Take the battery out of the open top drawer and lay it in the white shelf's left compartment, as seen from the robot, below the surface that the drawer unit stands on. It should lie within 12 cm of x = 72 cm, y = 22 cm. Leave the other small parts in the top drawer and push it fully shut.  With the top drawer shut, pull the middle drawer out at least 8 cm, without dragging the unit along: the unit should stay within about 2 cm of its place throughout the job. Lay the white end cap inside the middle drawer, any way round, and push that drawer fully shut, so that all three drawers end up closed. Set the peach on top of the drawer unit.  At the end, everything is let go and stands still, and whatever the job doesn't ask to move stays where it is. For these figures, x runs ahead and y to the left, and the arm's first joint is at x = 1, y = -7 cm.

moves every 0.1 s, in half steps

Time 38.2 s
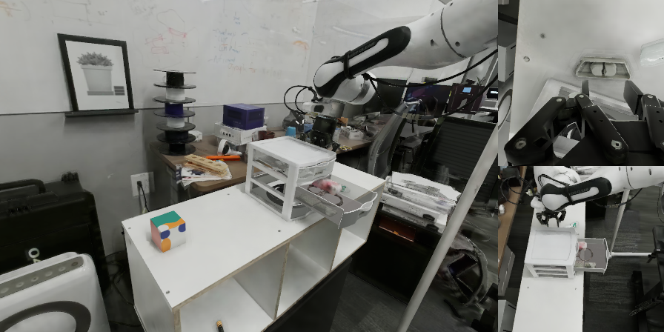C523 R565582449486599492584507446046e616482346

R503498497
R503498497
R502498496
R502500496
R497524488500502491500
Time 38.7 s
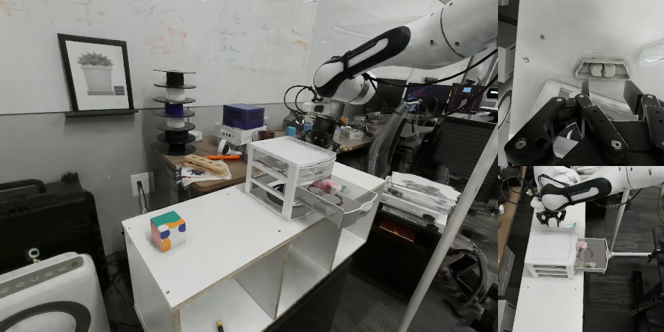C523 R566582449486599492584507446046e616482346

R494546480499504482500
R494546480499504482500
R496556485501502483500
R503556493503500488500
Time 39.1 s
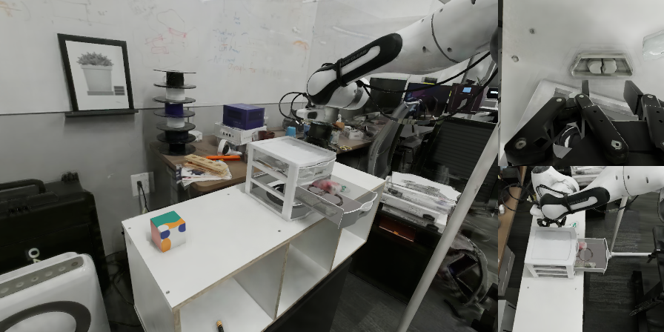C523 R563587445492599491583501444046e612484345

R509544504503500493500
R511542510504500495500
R509538513506500496500
R505536513506500496500
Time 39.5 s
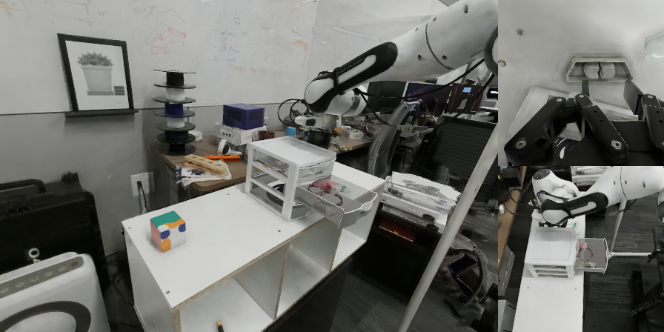C523 R564592444494599490583499444046e611486346

R503534512506500496500
R501528512505500498500
R500526513507500499500
R498526514507500499500
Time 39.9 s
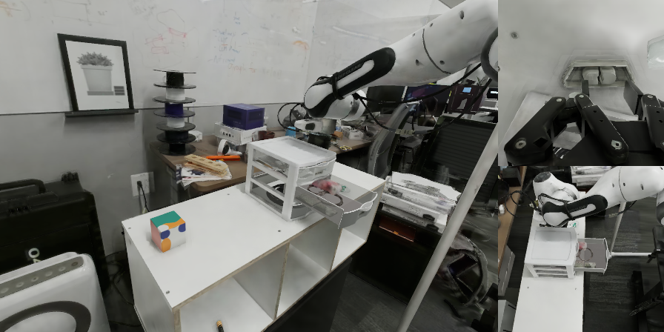C523 R565595444494599490582499443046e611487346

R499528513507498499500
R498526510
R498522510
R498520510
